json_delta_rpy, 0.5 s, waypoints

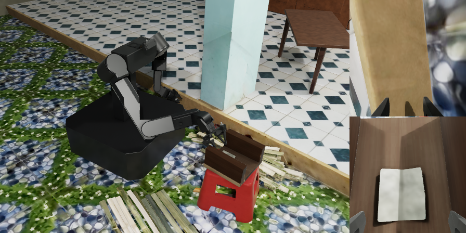R 698 -67 336, 68 -11 -72, -16 -99 1, 82. L 92 510 124, 43 66 -62, -24 -57 -78, 33. Base. Camera 1197 -1285 1412, -45 69 -56, 84 54 0

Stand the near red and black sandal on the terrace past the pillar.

{"right": {"position": {"x": -125.6, "y": -22.4, "z": 67.9}, "rotation": {"roll": -2.5, "pitch": -11.9, "yaw": 1.5}, "grip": 0.83}, "left": {"position": {"x": -0.4, "y": 0.0, "z": 0.0}, "grip": 0.34}}
